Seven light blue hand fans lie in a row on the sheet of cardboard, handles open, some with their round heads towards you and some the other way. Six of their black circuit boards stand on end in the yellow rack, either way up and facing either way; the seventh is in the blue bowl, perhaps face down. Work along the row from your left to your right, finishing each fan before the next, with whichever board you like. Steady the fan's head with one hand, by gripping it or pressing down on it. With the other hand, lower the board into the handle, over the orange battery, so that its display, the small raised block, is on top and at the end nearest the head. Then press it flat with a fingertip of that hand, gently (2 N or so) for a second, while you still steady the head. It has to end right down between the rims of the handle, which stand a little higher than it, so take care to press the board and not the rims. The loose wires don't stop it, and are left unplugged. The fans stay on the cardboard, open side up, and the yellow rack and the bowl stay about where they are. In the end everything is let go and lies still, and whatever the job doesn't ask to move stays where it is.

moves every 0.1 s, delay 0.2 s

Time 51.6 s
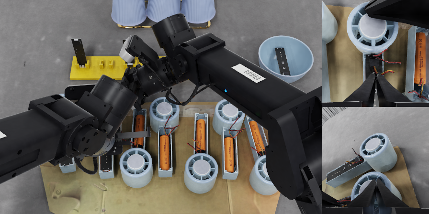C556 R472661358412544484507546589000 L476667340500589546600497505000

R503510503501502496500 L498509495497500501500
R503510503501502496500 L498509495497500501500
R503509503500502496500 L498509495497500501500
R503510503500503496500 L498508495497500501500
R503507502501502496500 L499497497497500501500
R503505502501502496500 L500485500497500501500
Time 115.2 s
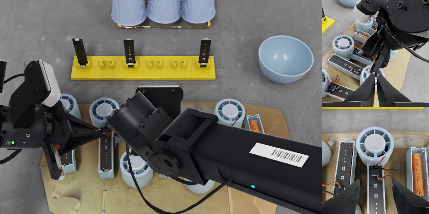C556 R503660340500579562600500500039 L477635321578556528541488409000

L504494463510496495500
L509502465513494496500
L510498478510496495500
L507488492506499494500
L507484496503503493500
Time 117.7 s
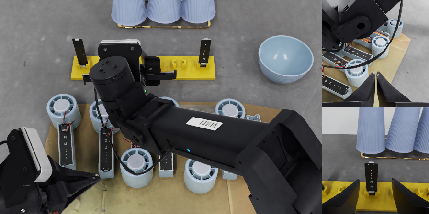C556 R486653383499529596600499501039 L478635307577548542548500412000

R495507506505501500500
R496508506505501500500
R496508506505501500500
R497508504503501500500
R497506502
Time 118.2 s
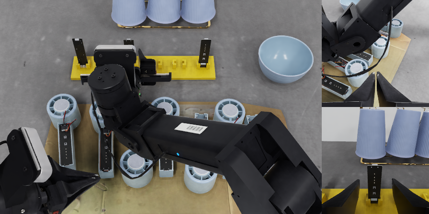C556 R485655386502520598600498498039 L478635307577548542548500412000

R498505500
R498506500
R499506500
R499507500
R499505500
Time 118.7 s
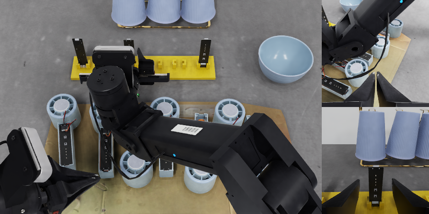C556 R485655387503519598600499497039 L478635307577548542548500412000

R499504500
R499502500
hold
hold
hold
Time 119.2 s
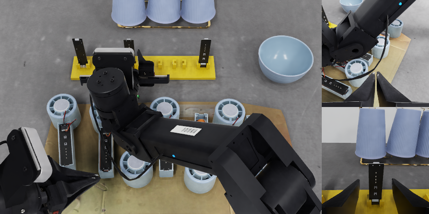C556 R484656387503519598600498498039 L478635307577548542548500412000

R500504506502499500500
R501508512503499501500
R502507515503500501500
R501501514503500501500
R499497509503500501500
R499497505
R500498503501500501471
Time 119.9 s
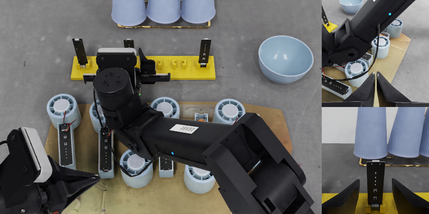C556 R485660392502515599600499498039 L478635307577548542548500412000

R501498502501500501471
R500498501501500501483
R500498501500500500491
R500499501500500500491
R500499501500500500491
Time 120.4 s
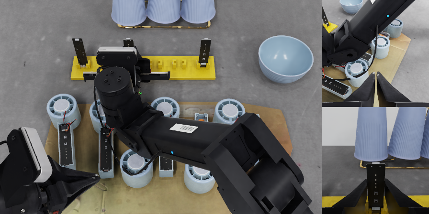C556 R485660392502514599600500499019 L478635307577548542548500412000

R500496501
R500494501
R500490500
R501486500
R501479500
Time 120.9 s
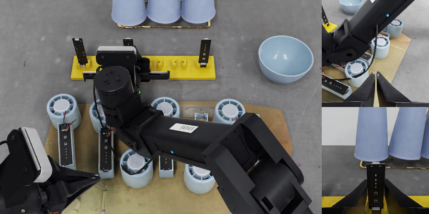C556 R485659392502515599600499499019 L478635307577548542548500412000

R500476500
R500483500
R500491500
R500496500
R500496500
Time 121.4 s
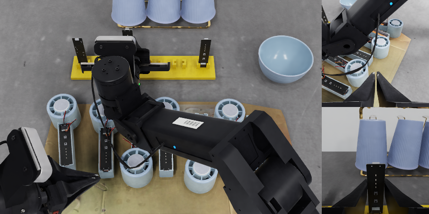C556 R485653393501515599600500499019 L478635307577548542548500412000

R500496500
R500496500
R500497500
hold
hold
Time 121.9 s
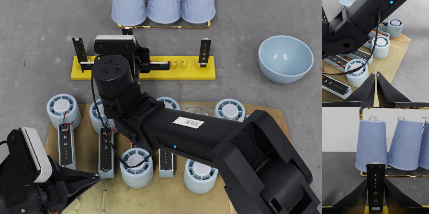C556 R485652393501515599600500499019 L478635307577548542548500412000

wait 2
R501497498494499501490 L503501501
R503494497487498502490 L506501502
R506491493483498503490 L510502504
R510493489481498503490 L511503506
R513497483479498503490 L513504507
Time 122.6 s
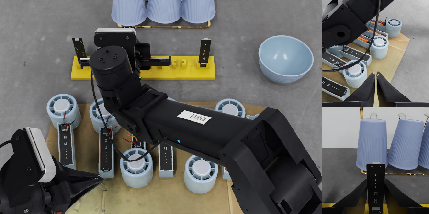C556 R486648392499526596600501501019 L480636307577548541547500412000

R516497480478498503490 L515505507
R520496476478499503490 L517507508
R522497473479499503490 L519507509
R523501471479498503490 L521508510
R524504469478498503490 L522508510
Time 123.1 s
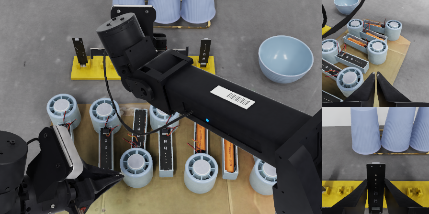C556 R493643382494555583600506503019 L488639309577549541547500412000

R526507468478499503490 L523507511
R526509467478499503490 L523506511
R517508478486499502490 L514502508
R516510478486499502490 L514503508
R519511473483498502490 L519505509
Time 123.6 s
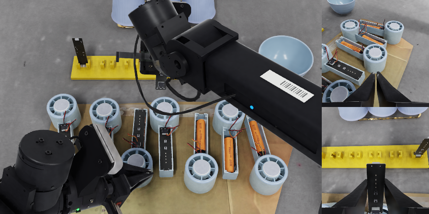C556 R504643369489577562599512503019 L498644313577549541547500412000

R516508480487499501490 L514505507
R516510480487499501490 L514505507
R518515475483499502490 L520506509
R522518473480499503490 L523509509
R519517477481499502490 L520507509
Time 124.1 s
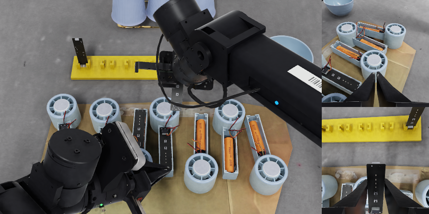C556 R511648358484589543599516502019 L507648316577549541547500412000

R511513483486498502490 L514504507
R508513486488498501490 L512505506
R507513489488498501490 L512506505
R507514489488498501490 L512506505
R506511491490499501490 L509504505
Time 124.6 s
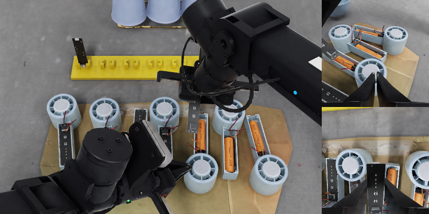C556 R518653351481596521598520498019 L514651318577549541547500412000

R504509493491499500490 L506504504
R503509495491499500490 L505505503
R503510495491498501490 L505506503
R503510495491498501490 L505506503
R502509495491499501490 L505506503
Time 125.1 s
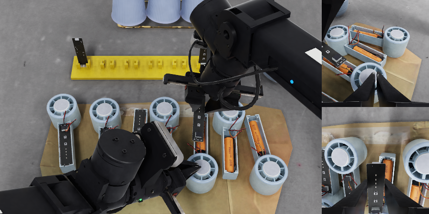C556 R519656349478597508597522497019 L517654319577549541547500412000

R502507495493499500490 L503504502
R502505496496499499490 L502501501
R501503498
R500503499
R501503498
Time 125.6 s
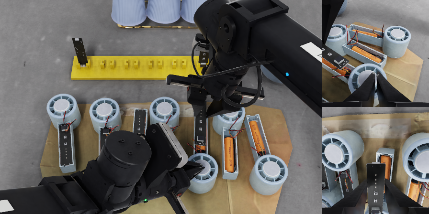C556 R520657348477597501597523496020 L519655320577549541547500412000

R501504498
R500503498
R500502499
hold
hold
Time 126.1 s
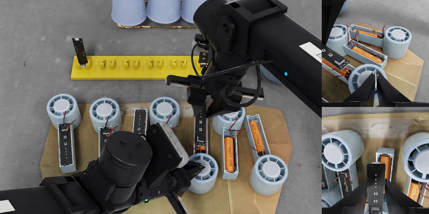C556 R520658348478597500597522496020 L519655320577549542548500412000

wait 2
R501505499503500500490 L502511501
R501510498505500500490 L504522503
R500509500505500501490 L502521501
R499505504504500501490 L501513500
R499504503 L499508499
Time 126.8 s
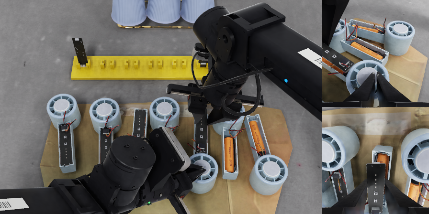C556 R520662346478597501597522497020 L520661321576549542548500412000

R500503502 L497511496
R500503502 L495514495
R500501502 L494516494
L494516494497500503500
L494515494497500504500
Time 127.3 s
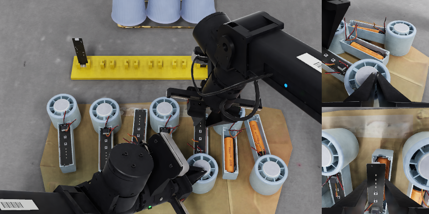C556 R520664346477597503597523498020 L520661321578544544548501412000

R502500501 L495515494496500504500
R502500501 L495515494496500504500
R504500501 L495515494496500504500
R505500501 L495515494496500505500
R505500501 L495514495496500505500
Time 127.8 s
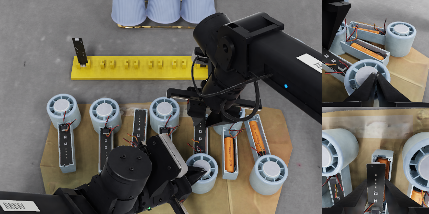C556 R520664346477597503597523498020 L520661321579543545549501413000

R505500501 L495514495496500505500
R504499501 L495513495496500504500
R504498501 L495513496497500504500
R504499500 L495513496497500504500
R504499499 L495511496497500504500
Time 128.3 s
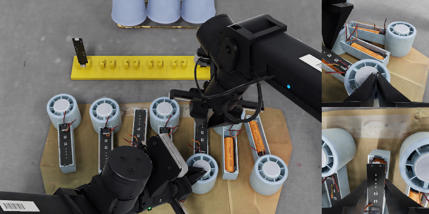C556 R521665346477597503597523498020 L520661321578543545549501413000

R504500498 L495511495497501503500
R504500498 L495512495497501504500
R503500498499501495490 L496512496497501504500
R502500498499502491490 L496511496497500504500
R502502498498503487490 L496511496497500503500
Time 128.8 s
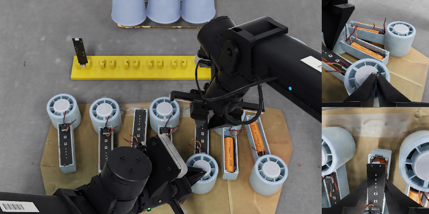C556 R521665346477597503597523498020 L520661321579543544549501413000

R502503499497504487490 L496511496497500504500
R501503499496504488490 L496511496497500503500
R501502499496504489490 L496511496497500504500
R500502499496503492490 L496510496497500503500
R500502499496502495490 L496511497497500503500
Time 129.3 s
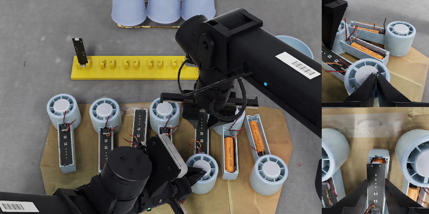C556 R521666346496600500600504495020 L520661321578543544549501413000

R500501499497502498490 L496510497497500503500
L496510496497501503500
L496510496497501503500
L497510496497501503500
L496510496497500503500
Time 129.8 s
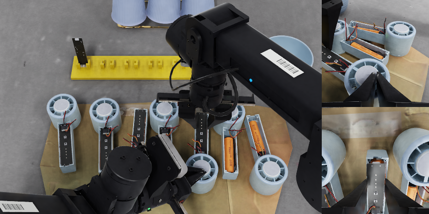C556 R521666346500600497600499494020 L520661321578543544549501413000

L496510496497500503500
L496510496497500503500
L497510496498501503500
L496510496498501504500
L497510496497501503500
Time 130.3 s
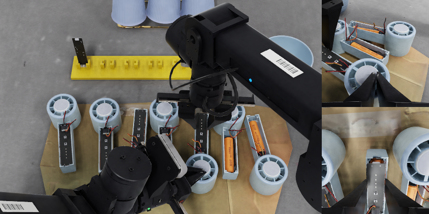C556 R521666346500600496600499493020 L520661321578543544549501413000

L497510496497500503500
L497510496497500503500
L496510497497500503500
R500500500500500500514 L496510497497500503500
R500500500500500500508 L496510496497500503500
L496510496497500503500
L496510496497500503500
L497510497498500503500
L497510497498500503500
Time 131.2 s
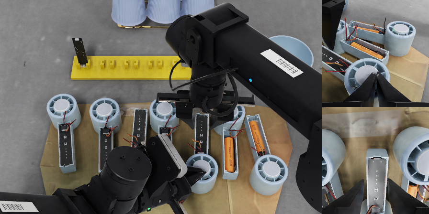C556 R521666346500600496600499493028 L520661321578543544549501413000

L496510497498500503500
R500495500 L496510497497500504500
R500491500 L496510497497500504500
R500494490500500500473 L496510497497500503500
R500500481500500500473 L496510497498500503500
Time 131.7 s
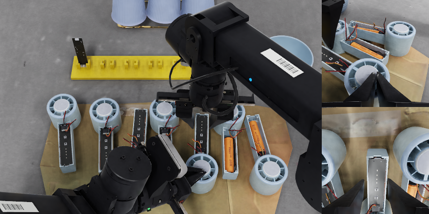C556 R521664346500600496600500493028 L520661321578544544549501413000

R498501481500500500487 L497510496498501503500
R497498491 L497510497498500503500
R499500495 L496510496498500503500
R500500496 L496510497498500503500
R500503498 L496510497497500503500
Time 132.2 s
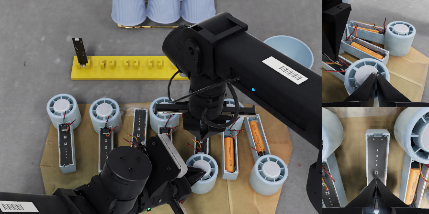C556 R521666339501600495600498493000 L520661321578543544549501413000

R499504500 L497510497497501504500
R500503501 L497510497497501504500
R500504501 L496510496498501503500
R500506500 L496510496498501503500
R501509500 L497510496498501503500
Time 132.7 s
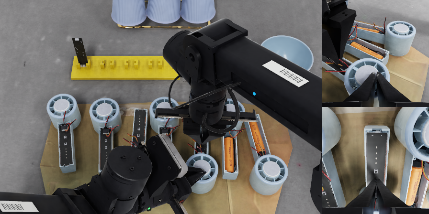C556 R521667338501600495600499493000 L520661321578544544549501413000

R501510500 L497510496497500503500
R501509500 L497510496497500503500
R501509500 L496510497497500503500
R501509500 L496510497498500503500
R501509500 L497510496498501503500
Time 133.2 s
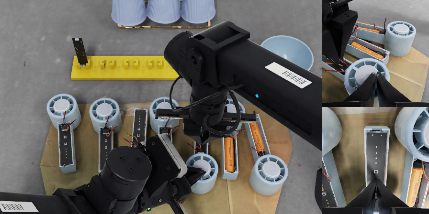C556 R521667338500600497600500493000 L520661321578543545549501413000

R501509500 L497510496497501503500
R501509499 L497510496497501503500
R501508499 L497510496497501503500
R501508500 L497510496497501503500
R501509499 L497510496497501503500
R501509499 L497510496497501503500
R501508500 L497511496497501503500
R501508499 L497510496497501503500
R501508499 L497510496497501503500
R501509499 L497510496497501503500
R501508499 L497510496497501503500
R501508500 L497510496497501503500
R501509499 L497510496497501503500
R500498500 L497508497497501503500
R500487501 L498506498497501503500
R500481501 L500495500498501503500
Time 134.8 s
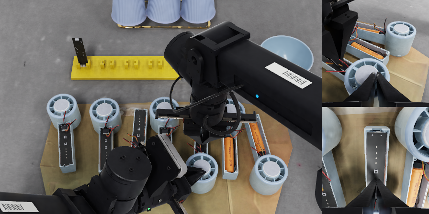C556 R521667338500600497600500493000 L520661321578543544549501413000

R501477499 L501483503498500503500
R500483499499501501539 L501479502
R498487500499502502539 L502472504
R497491502498504506528 L498469513504492497539
R498494502497507508509 L495465522505484495539
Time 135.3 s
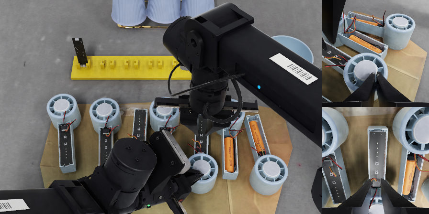C556 R519658339498600496600502491034 L518661319573555540549498413005

R499495502497507509500 L488466532506481494528
R499494502498506508500 L483469536506483494509
R499492502499505507500 L483471536507485493500
R499491503499505507500 L483471537507487493500
R499490503499505507500 L482471538507488493500
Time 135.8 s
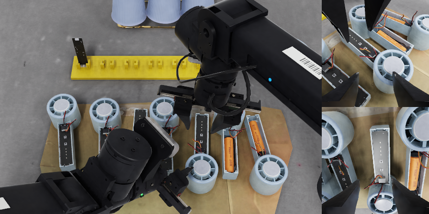C556 R519657340486599492598512481039 L508659329559558556569500428038

R499489503499506507500 L480471540508488493500
R499491502500504505500 L490472529508492493500
R500490503500504506500 L490472529508493493500
R500488504499504506500 L485473534508492494500
R500486505499505507500 L479473540508490494500
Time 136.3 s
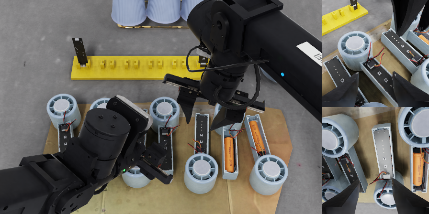C556 R519654341478597491595519475039 L498658338550559563578500438038

R500490502499503505500 L490473529508494494500
R500491502499503505500 L490474529509494494500
R500487504499504506500 L485474533509493494500
R500484505499505507500 L478473540509491495500
R500489503499504505500 L489471531509494494500
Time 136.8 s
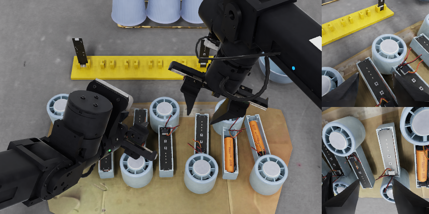C556 R519650343469595491591527468039 L487658349541559569586501448038

R499490503499504504500 L489473529509494495500
R498488505499504505500 L485474534509493495500
R498487506498505507500 L477474540509491495500
R500493503498503505500 L487474530509494496500
R499493504498503505500 L488474530509493496500
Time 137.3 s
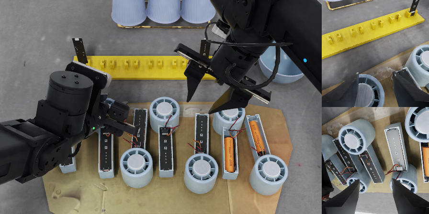C556 R518644345461592492586534461039 L477658360532559574591501459038

R497491506498504505500 L483474535510491496500
R497490507498505507500 L475474541510489497500
R498493504499503505500 L484474532510493497500
R498495504499503505500 L486475531510492497500
R496495505499504505500 L485476534510490497500
